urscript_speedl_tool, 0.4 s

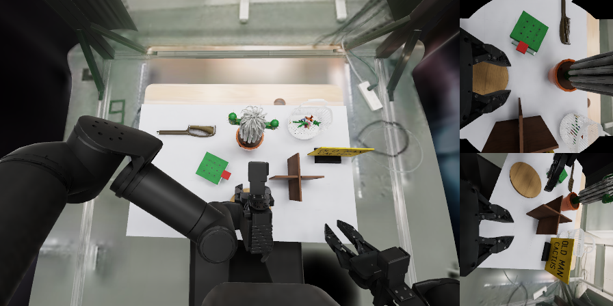R 290 626 -102, -20 79 59, 96 4 28, 34. L 49 663 10, 2 94 34, 100 -1 -3, 60. Camera 729, -3 98 19, 100 3 0

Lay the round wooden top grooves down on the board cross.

speedl(in_tool([-0.024, -0.002, 0.003, 0.00, 0.06, -0.01]), a=5) # right
rq_move(172) # right
speedl(in_tool([0.000, 0.000, 0.000, 0.00, 0.00, 0.00]), a=5) # left
rq_move(114) # left
